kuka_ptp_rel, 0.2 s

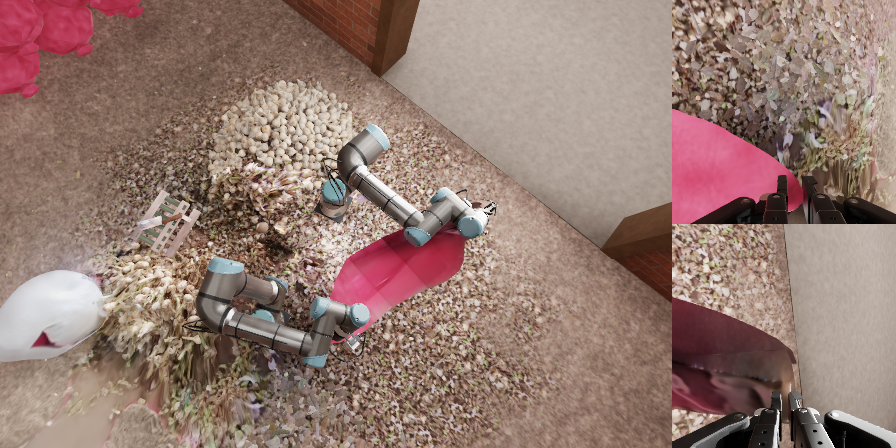R joints -110 -82 66 -77 -51 6, -617 -443 635, -27 -57 -78, -33 -71 63, 9. L joints -79 -105 103 -67 -116 -139, -280 277 471, 23 49 -84, 36 76 54, 16. Camera -276 161 1927, 12 -23 -97, -89 -46 0

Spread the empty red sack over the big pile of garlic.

R: PTP_REL {A1 -0.77, A2 -0.34, A3 -0.11, A4 0.08, A5 0.67, A6 0.20}
R: GRIP(0.2)
L: PTP_REL {A1 1.35, A2 0.08, A3 -0.54, A4 1.48, A5 0.82, A6 2.33}
L: GRIP(0.2)
